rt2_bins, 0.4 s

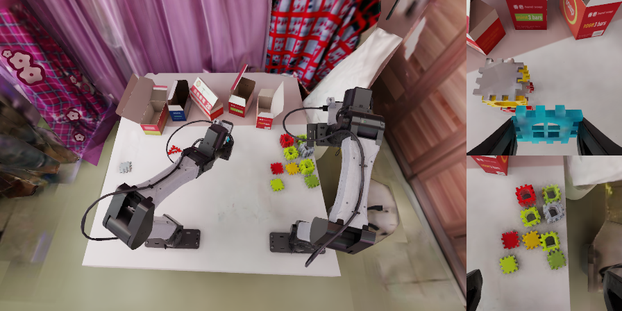R 278 -272 294, 44 1 -90, 2 -100 0, 98. L 340 53 145, 71 -23 -67, -32 -95 -1, 50. Camera -140 3 944, 47 1 -88, 4 -100 0

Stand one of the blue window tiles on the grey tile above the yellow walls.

0 128 128 128 128 128 128 0 150 142 144 110 75 130 134
